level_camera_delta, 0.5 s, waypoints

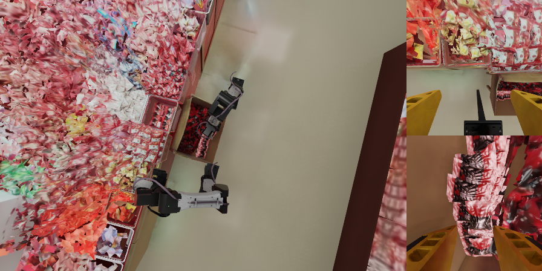R 75 1332 167, 4 100 2, -93 3 36, 48. L -243 875 -164, -46 87 15, 29 -1 96, 94. Camera 1182, 0 100 7, 100 0 0

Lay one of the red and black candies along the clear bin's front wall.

R491493491497496504499 L500500500
